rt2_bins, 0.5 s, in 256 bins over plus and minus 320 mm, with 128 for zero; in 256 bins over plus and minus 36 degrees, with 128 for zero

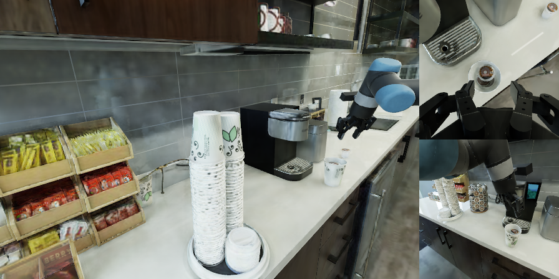R 540 -392 240, 35 -21 -91, -50 -86 0, 53. Camera 164 510 516, 81 -51 -31, -55 -83 -6

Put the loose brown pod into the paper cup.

0 128 128 129 127 128 128 96
